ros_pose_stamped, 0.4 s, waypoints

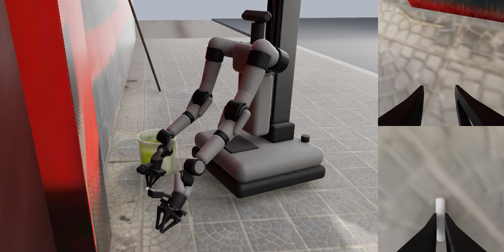R 527 -85 17, 32 3 -95, 49 -86 13, 9. L 636 374 108, 66 24 -71, 10 -97 -24, 35. Base. Camera 985 1394 876, -38 -86 -34, -91 41 0
right_pose: {position: {x: 0.5273, y: -0.0850, z: 0.0169}, orientation: {x: 0.952, y: 0.261, z: 0.160, w: 0.026}}
right_gripper: {position: 0.0089}
left_pose: {position: {x: 0.6364, y: 0.3736, z: 0.1083}, orientation: {x: -0.924, y: -0.002, z: -0.360, w: 0.129}}
left_gripper: {position: 0.0346}
base: {forward: 0.0000, left: 0.0000, turn_left: 0.000}

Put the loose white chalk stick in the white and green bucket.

right_pose: {position: {x: 0.5254, y: -0.0802, z: 0.0653}, orientation: {x: 0.938, y: 0.314, z: 0.143, w: 0.021}}
right_gripper: {position: 0.0000}
left_pose: {position: {x: 0.6363, y: 0.3737, z: 0.1082}, orientation: {x: -0.924, y: -0.002, z: -0.359, w: 0.130}}
left_gripper: {position: 0.0340}
base: {forward: 0.0000, left: -0.0001, turn_left: 0.000}
